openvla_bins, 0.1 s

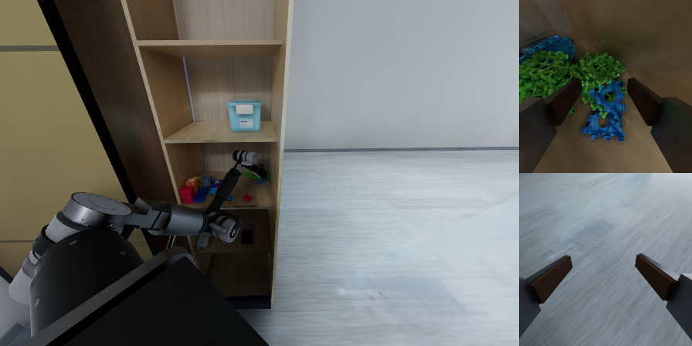R 785 635 481, 50 31 81, 75 31 -58, 74. L 23 24 1109, 45 37 81, 73 37 -57, 52. Base. Head 40 29. Camera 584, -1 -88 -48

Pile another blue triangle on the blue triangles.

128 128 128 128 128 128 255 127 129 129 128 128 128 181 128 128 128 128 128
